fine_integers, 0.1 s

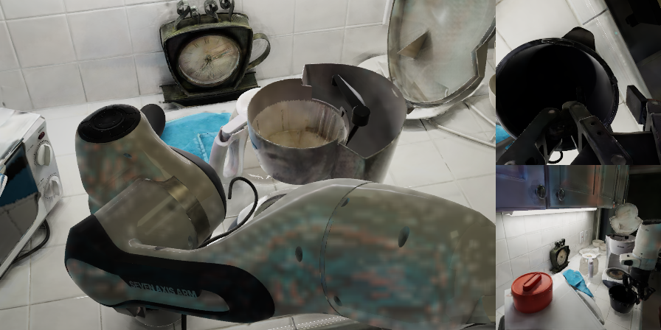R 330 31 103, 1 0 -100, -85 53 -1, 46. Camera -215 14 920, 67 -17 -72, -25 -97 0
33027,3119,10271,-15263,27355,-40,4630

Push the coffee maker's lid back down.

33056,3082,10567,-15268,27353,-61,4601
